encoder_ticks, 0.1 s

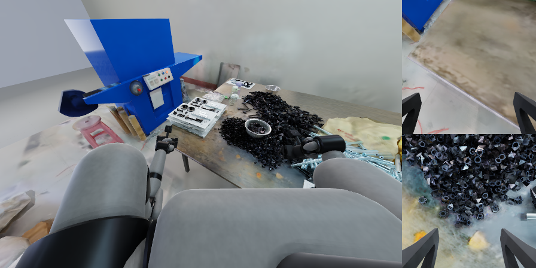R joints 22 39 35 -133 24 84 -25, 415 -404 158, 44 0 -90, -1 -100 -1, 59. L joints 5 15 1 -97 0 39 0, 594 294 73, 75 15 -64, 0 -97 -23, 89. Torso joints 669. Base. Camera 65 60 685, 70 0 -72, -1 -100 0
2299,2497,2441,532,2319,3005,1769,59,2108,2220,2060,944,2045,2493,2044,89,669,0,0,2048

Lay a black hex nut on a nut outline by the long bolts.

2265,2394,2358,538,2338,3055,1940,36,2108,2220,2060,944,2045,2493,2044,89,669,0,0,2048
